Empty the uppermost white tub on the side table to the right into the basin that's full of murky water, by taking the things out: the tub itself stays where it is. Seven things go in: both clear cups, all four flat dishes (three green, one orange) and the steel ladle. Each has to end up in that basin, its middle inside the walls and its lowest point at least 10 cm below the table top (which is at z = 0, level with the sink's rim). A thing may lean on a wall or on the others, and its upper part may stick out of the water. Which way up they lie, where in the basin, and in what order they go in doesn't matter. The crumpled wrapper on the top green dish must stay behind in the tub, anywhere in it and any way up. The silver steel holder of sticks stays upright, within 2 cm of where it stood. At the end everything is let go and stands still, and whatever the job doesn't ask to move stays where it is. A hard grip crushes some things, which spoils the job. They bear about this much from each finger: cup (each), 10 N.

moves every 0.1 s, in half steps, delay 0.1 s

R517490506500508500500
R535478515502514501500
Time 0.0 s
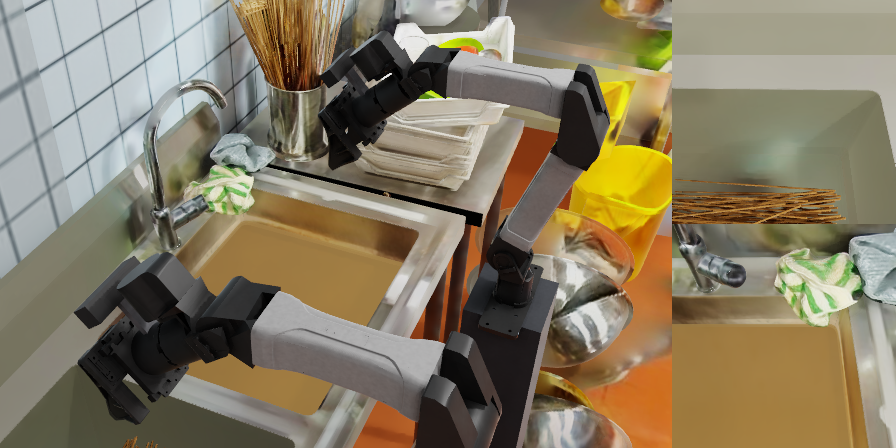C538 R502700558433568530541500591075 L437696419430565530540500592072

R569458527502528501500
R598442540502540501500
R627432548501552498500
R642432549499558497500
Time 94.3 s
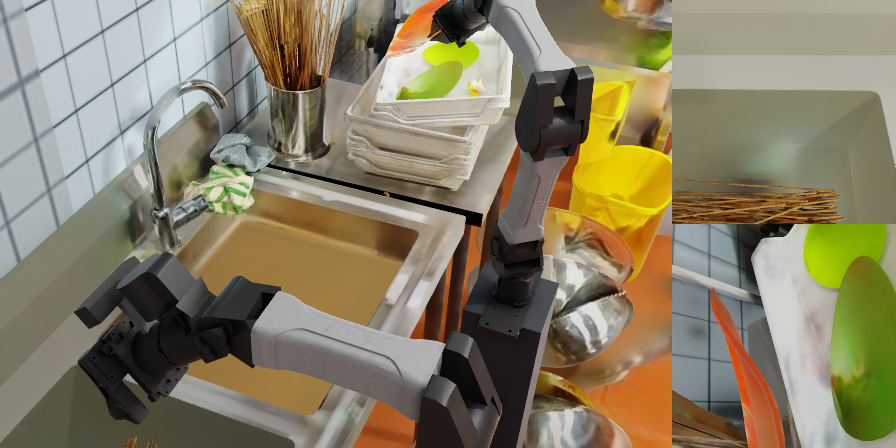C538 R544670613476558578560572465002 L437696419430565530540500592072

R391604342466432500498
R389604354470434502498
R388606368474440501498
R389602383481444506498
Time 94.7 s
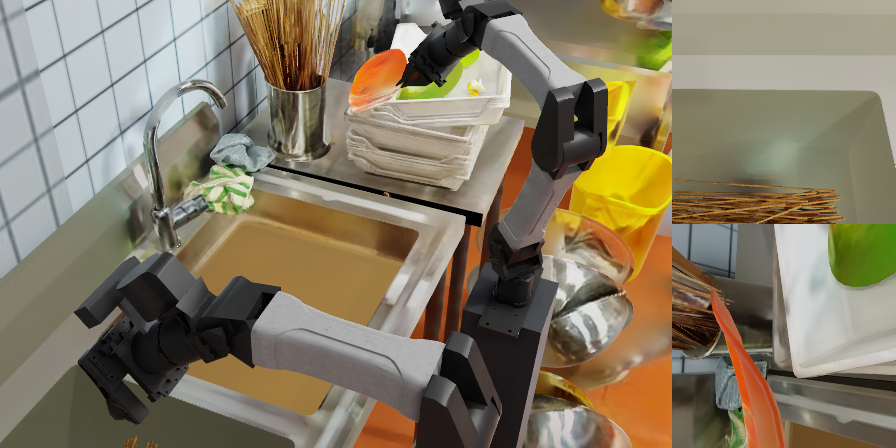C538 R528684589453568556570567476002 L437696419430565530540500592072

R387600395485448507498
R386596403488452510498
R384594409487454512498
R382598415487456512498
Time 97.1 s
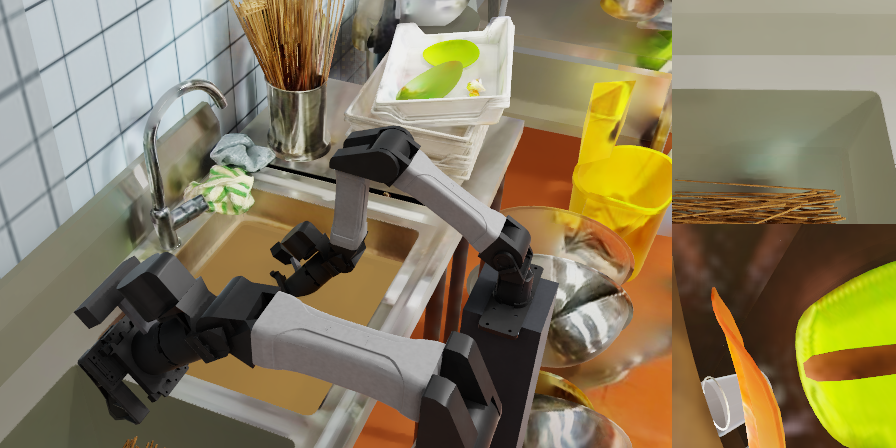C538 R465795537427565477561576521002 L437696419430565530540500592072

R513524469496486499498
R514520473496488499498
R514516473496488499498
R516518474497490497498
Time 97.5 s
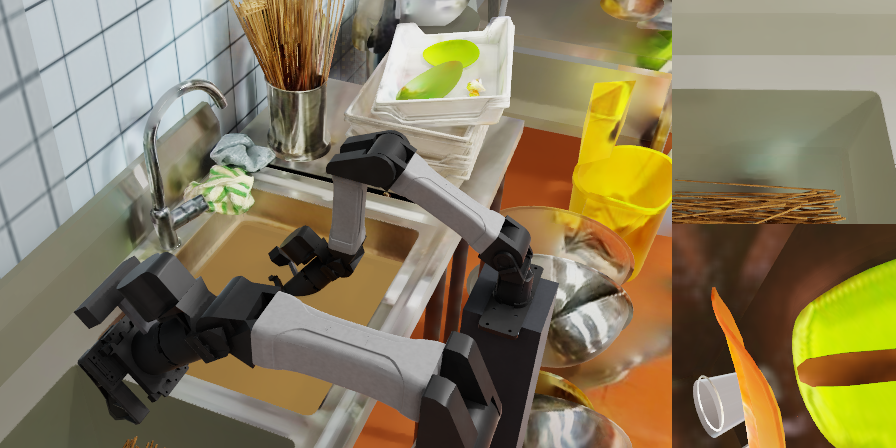C538 R464796537427564475560577522002 L437696419430565530540500592072

R518520473497490497498
R520520473497490497498
R519518477497490497498
R514512484497494497498
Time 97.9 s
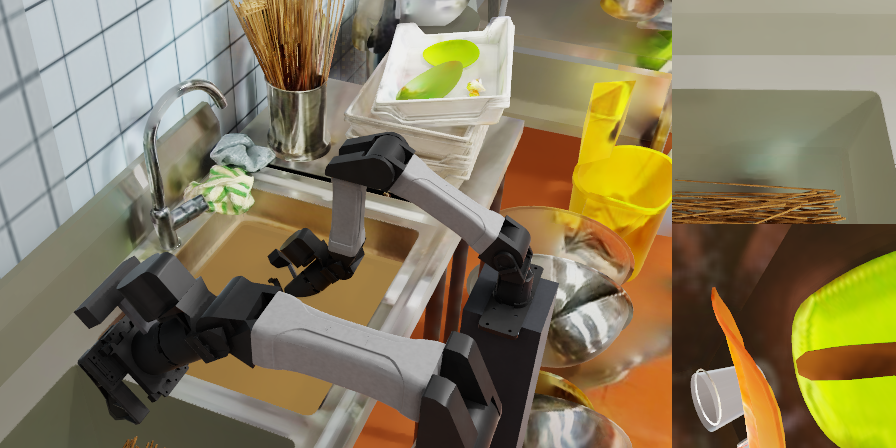C538 R465797535428564473559577523002 L437696419430565530540500592072

R509504493
R505502498
R505502498
R505502498
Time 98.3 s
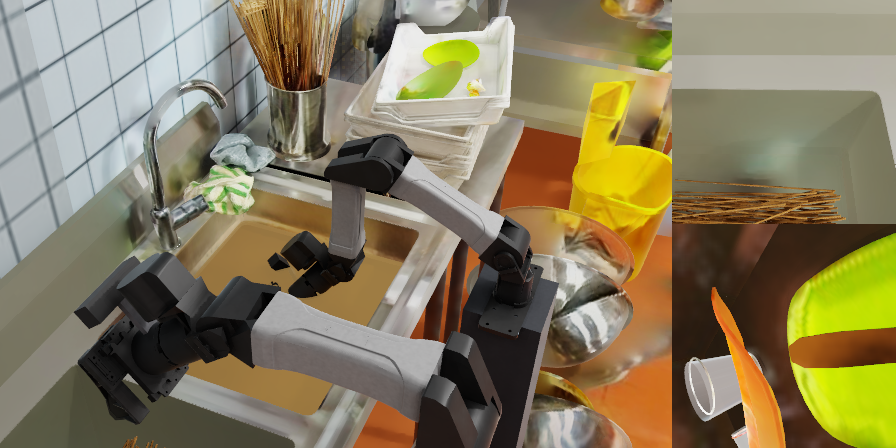C538 R466798534428563471559577524002 L437696419430565530540500592072

R504502499
R504502499
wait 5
R500500500501500498526
R500500500500500500526
R499500502500500500521
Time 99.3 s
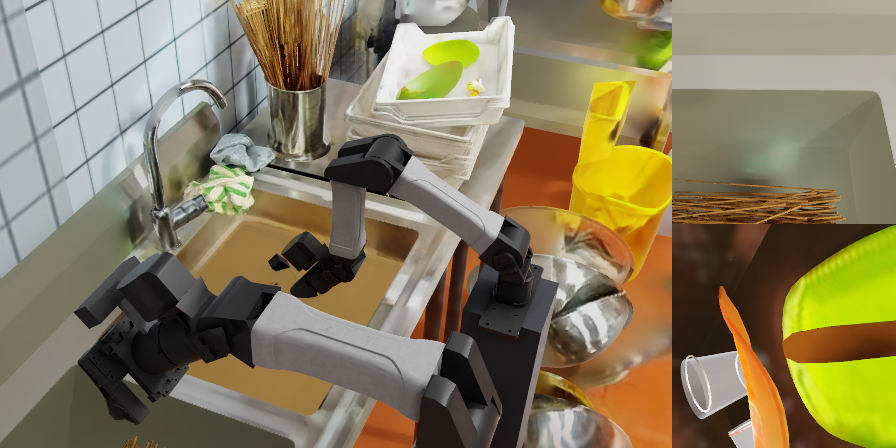C538 R467799533429564471560577523017 L437696419430565530540500592072

hold
hold
hold
R510484512
R522468523
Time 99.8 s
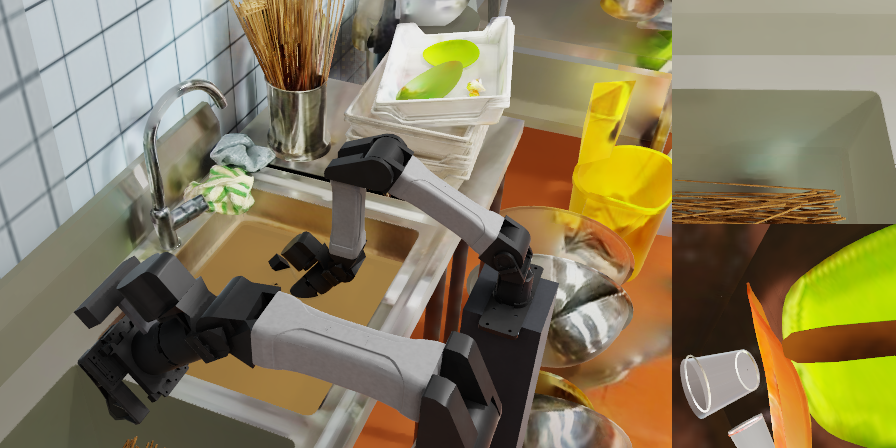C538 R467799533429564471560577523028 L437696419430565530540500592072

R532428535501502503500
R531388550503506503500
R519346554508512507500
R510324548511518506500
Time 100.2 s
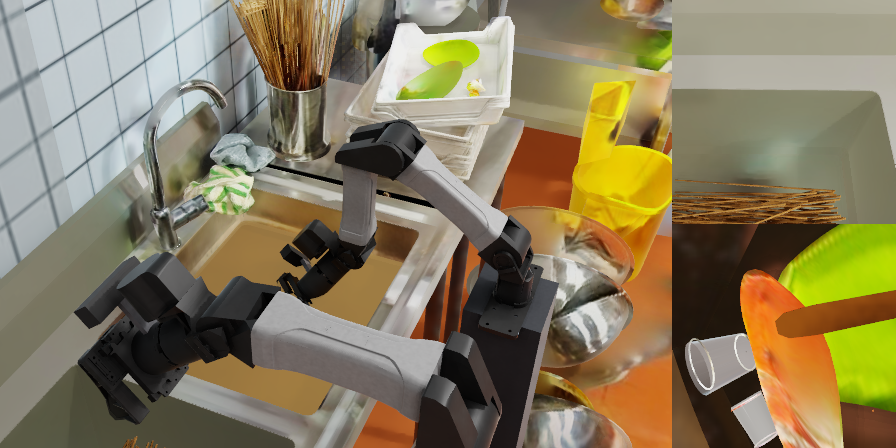C538 R474790536430566471562575521028 L437696419430565530540500592072

R516324538510520502500
R524334539508524495500
R537350543505530487500
R549360546502534482500
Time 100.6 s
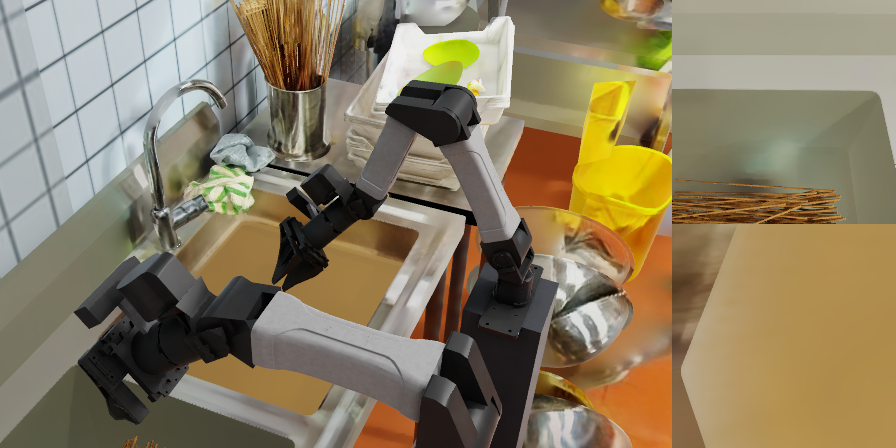C538 R473758541424561479557579523028 L437696419430565530540500592072

R565370549500538477500
R575376551500540477500
R584378560500542477500
R592376569504544478500
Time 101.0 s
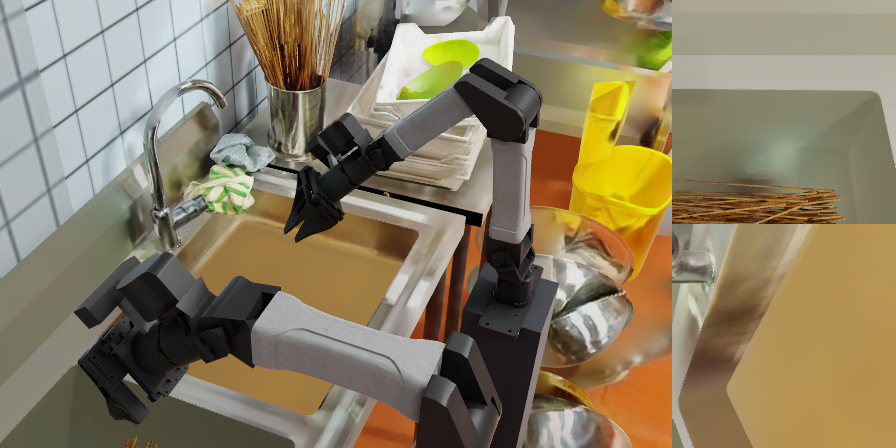C538 R481733547423564492562577517028 L437696419430565530540500592072

R603384574504544478500
R613392575504544478500
R626406575502544477500
R635416574504544478500
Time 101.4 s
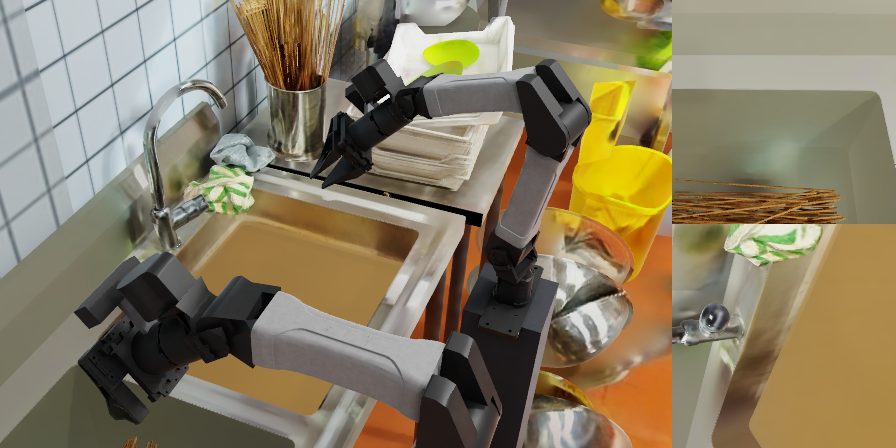C538 R494711560426567511567574506028 L437696419430565530540500592072

R642422573504542476500
R642424571506540479500
R642426573507540479500
R642428573507540479500
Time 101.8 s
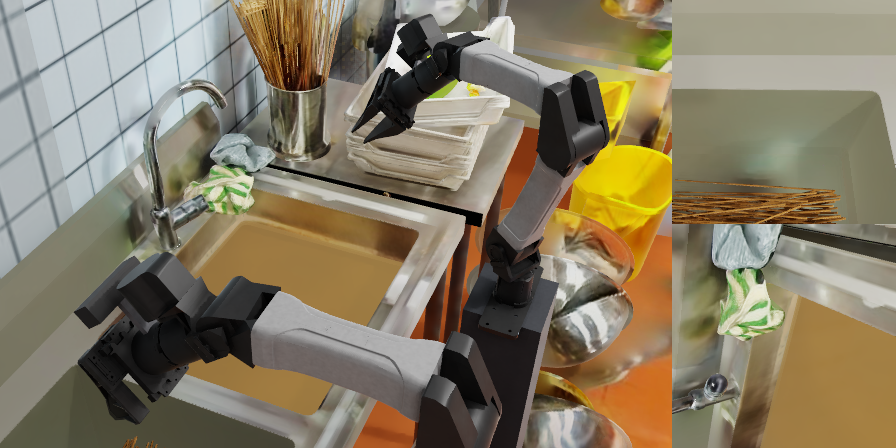C538 R514696574435570529571570491028 L437696419430565530540500592072

R641434574507540479500
R639438580507540479500
R636454590507544479500
R635468596506546479500
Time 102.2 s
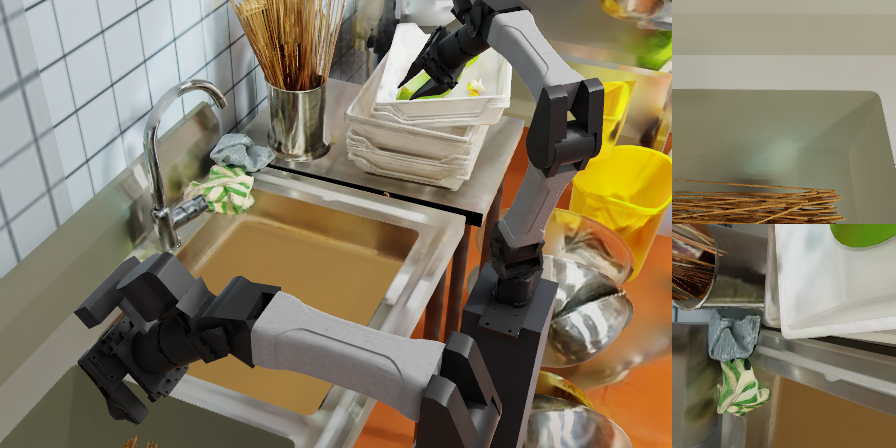C538 R535682588448571548571567479028 L437696419430565530540500592072

R623482594505544481500
R611488593506544483500
R585496576507536486500
R569498563507530488500
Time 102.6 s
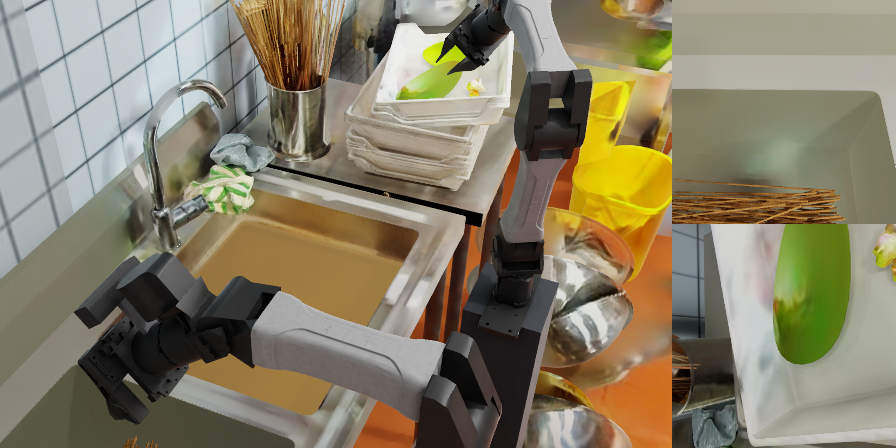C538 R553678603465572560569563464028 L437696419430565530540500592072

R544494544508520490500
R529488532509514493500
R520486522508510495500
R517486519508508495500
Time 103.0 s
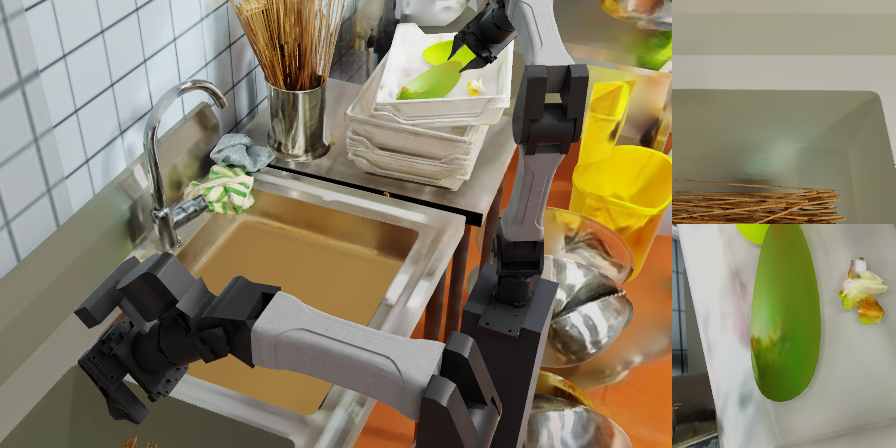C538 R558680607472574561568560459028 L437696419430565530540500592072

R517486519508508496500
R515486518508508496500
R514490516507506498500
R509494512504506499500
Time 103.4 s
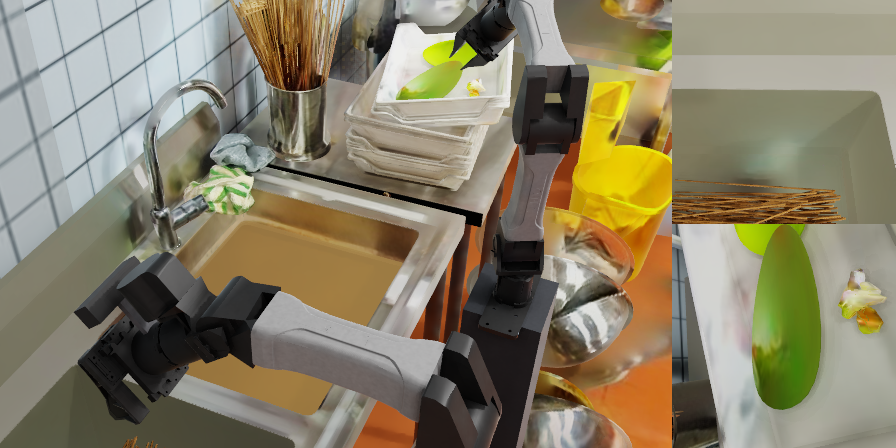C538 R559678609474573564569560459028 L437696419430565530540500592072

R506498506
hold
hold
hold
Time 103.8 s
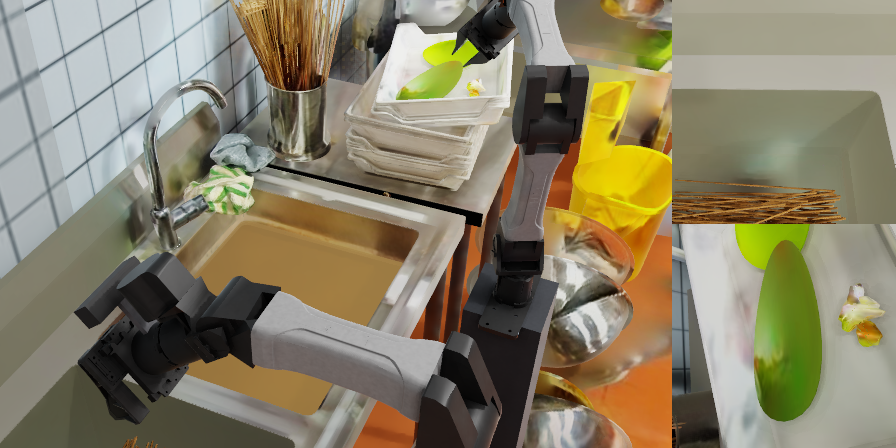C538 R560678610476572565568561459028 L437696419430565530540500592072

hold
R502512513501502498500
R502522529502504494500
R507546556505508491500
R511568574507512488500
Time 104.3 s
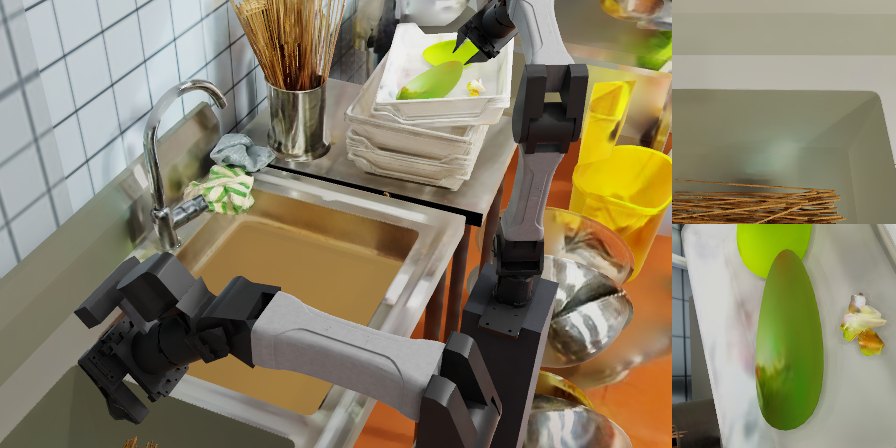C538 R561678613478571567568561459028 L437696419430565530540500592072

R512584583505514485500
R510584589510514484500
R500572577511510487500
R494566564512508491500
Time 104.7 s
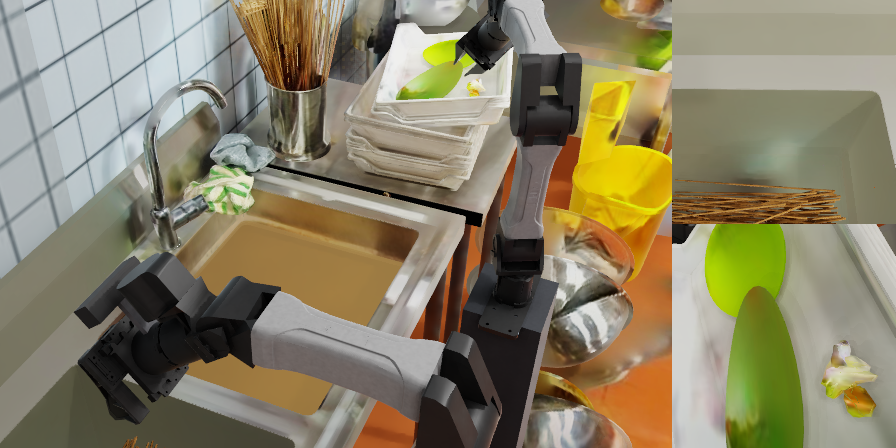C538 R563691624487571569569557454028 L437696419430565530540500592072

R490554545510504495500
R487550531508502496500
R484546520
R482544515
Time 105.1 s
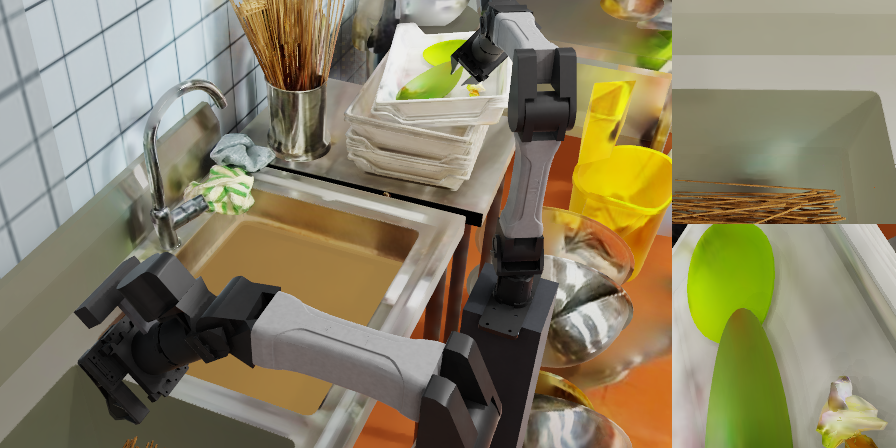C538 R563700631492569572569556454028 L437696419430565530540500592072

R481540512
R480538510
R478536509
R476534508
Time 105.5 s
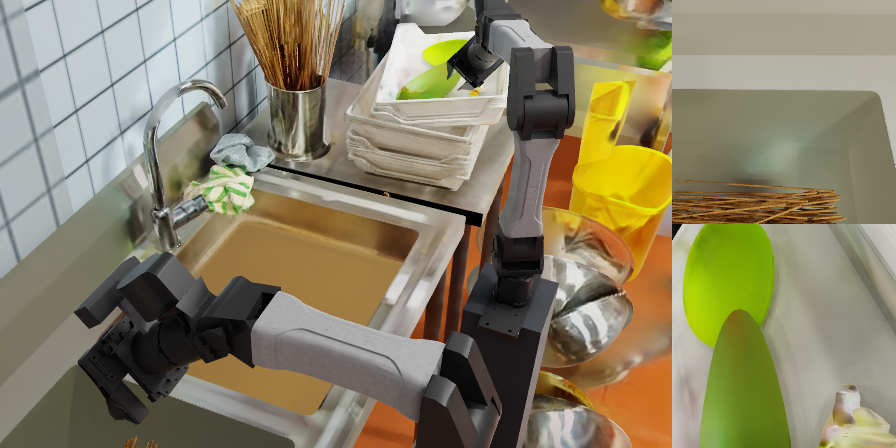C538 R562704633492567573569557455028 L437696419430565530540500592072

R471530509
R471528509
R471528509
R473526509
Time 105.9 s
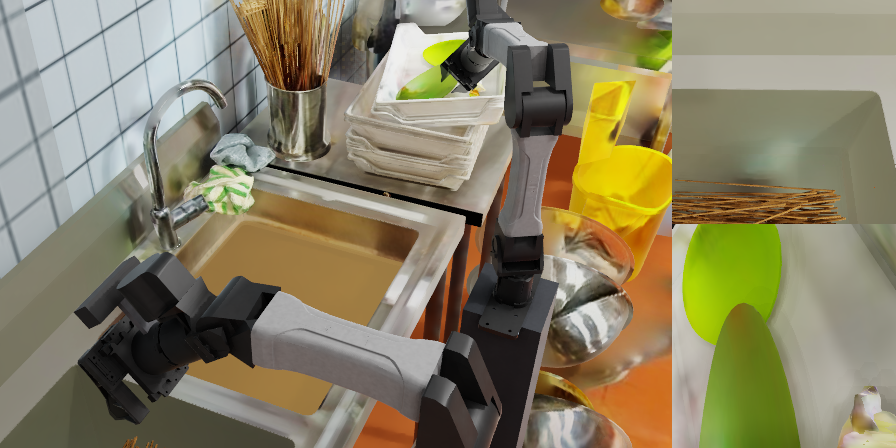C538 R559707636492568573569557455028 L437696419430565530540500592072

R479516505
R482514502
R484514498
R484512498
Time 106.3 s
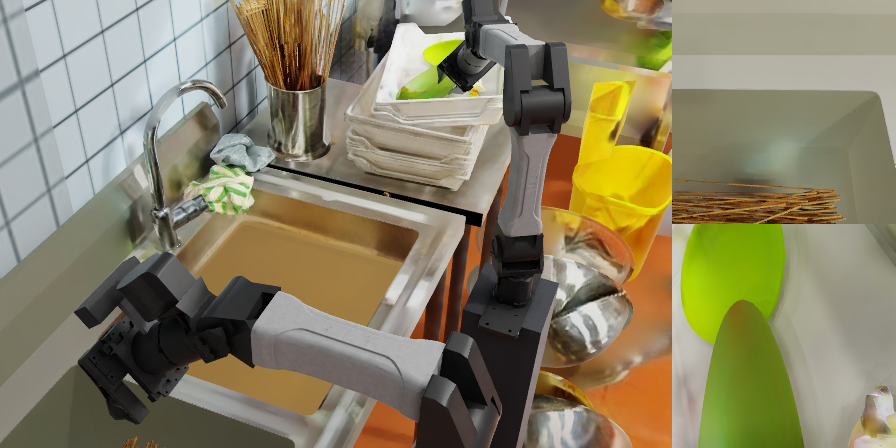C538 R558708637493567573569557455028 L437696419430565530540500592072

R484512498
R484512498
R485514499
R486512497
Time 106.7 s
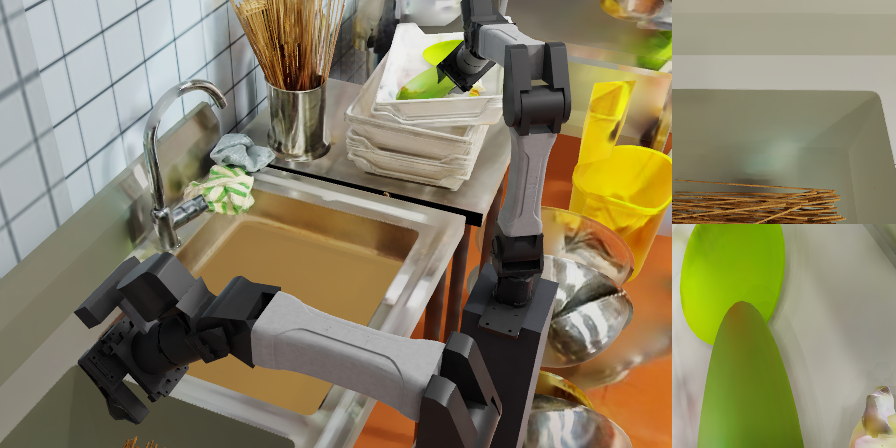C538 R558708637494567574569556454028 L437696419430565530540500592072

R488512498
R489512496497496503500
R489512496497496503500
R489512496497496503500
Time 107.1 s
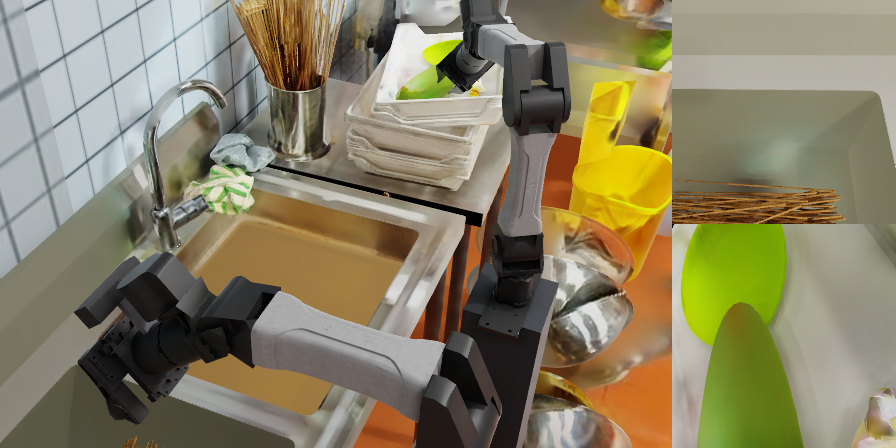C538 R558708637494567574569556454028 L437696419430565530540500592072

R489512494495496502500
R489512494495496502500
R489512494495496502500
R489512494495496502500
R490512492495496502500
R490512492495496502472
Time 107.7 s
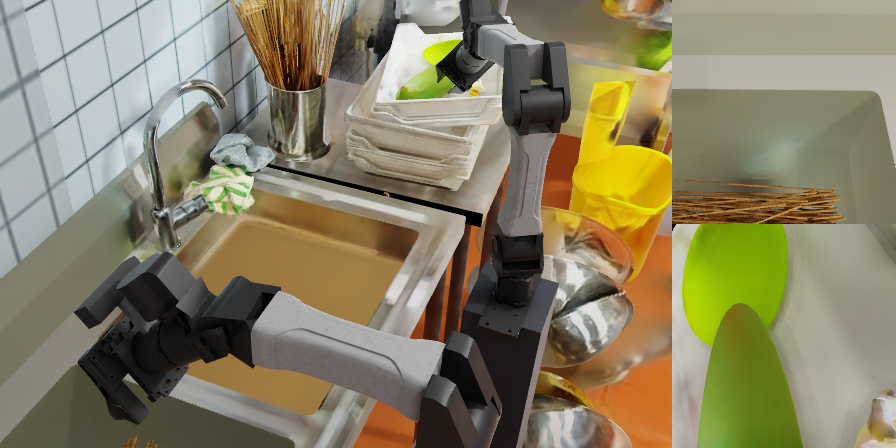C538 R558708638494567574569556455028 L437696419430565530540500592072

R490512492495496502472
R492504493497496503485
R495500490497498501491
R495500490497498501491
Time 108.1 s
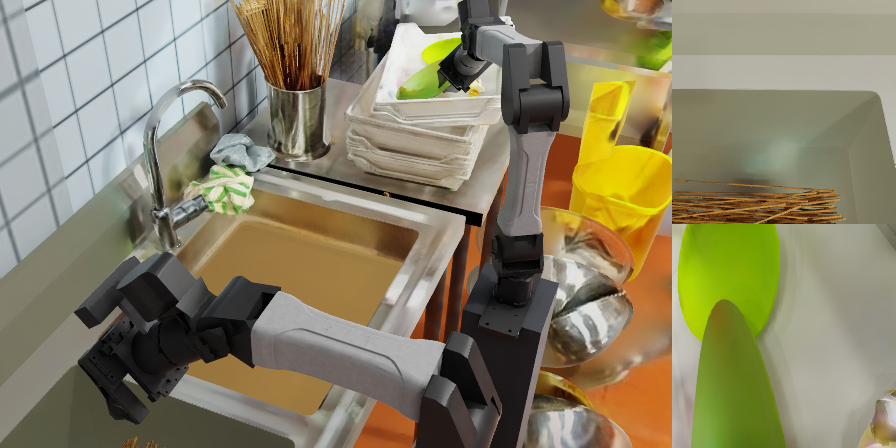C538 R557709638494567574569556454009 L437696419430565530540500592072

R497500490497498501491
R498482489
R498462489
R500424487
R503392486
